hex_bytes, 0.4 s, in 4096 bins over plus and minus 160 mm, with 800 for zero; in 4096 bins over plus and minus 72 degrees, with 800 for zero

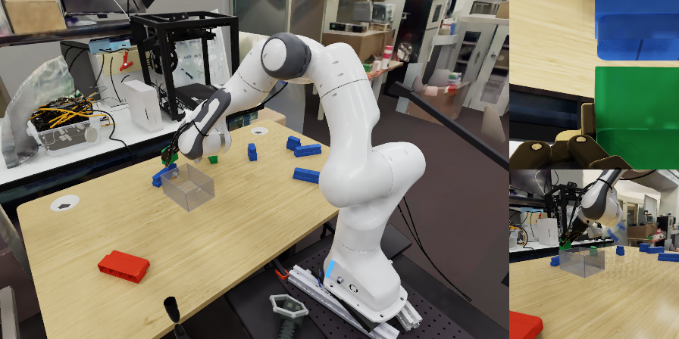R -339 595 1015, -63 71 31, -45 -1 -89, 63. Camera 693, 0 55 84, 100 0 0

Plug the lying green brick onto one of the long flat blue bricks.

7FF7FD804800800800BCD
